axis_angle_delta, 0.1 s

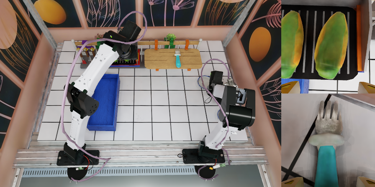R 328 -466 16, 26 -59 -76, -91 -41 1, 48. L 441 64 252, 55 0 -84, 1 -100 1, 48. Camera -164 1 945, 48 0 -88, -1 -100 0

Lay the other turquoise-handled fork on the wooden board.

right position: 0.1 0.3 -0.3; rotation: 0.44 -0.08 0.90 1.2; gripper: 4.8
left position: 0.0 0.0 0.0; rotation: 0.04 0.91 0.41 0.1; gripper: 4.9
